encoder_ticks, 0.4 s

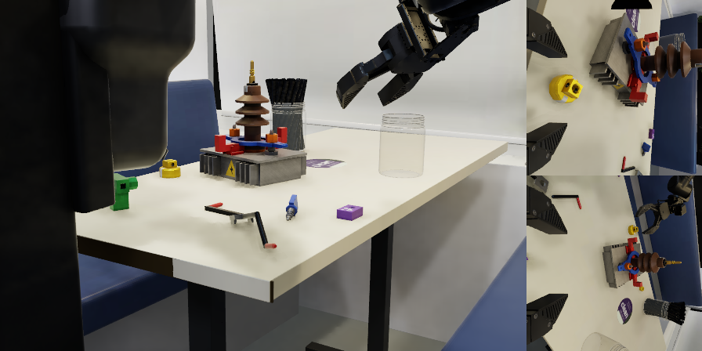R joints -86 -122 95 -141 -60 16 45, 312 -266 201, 36 70 -61, 89 -46 0, 84. L joints -72 81 -114 -89 55 -28 -47, 375 261 37, 21 -84 -50, -97 -23 -1, 90. Camera -680 -699 297, 83 53 -21, 54 -84 0
1074,656,3127,447,1364,2230,2561,84,1226,2967,755,1039,2679,1726,1516,90

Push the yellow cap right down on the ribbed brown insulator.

1074,656,3127,448,1364,2229,2561,85,1240,2936,750,1033,2673,1732,1573,64
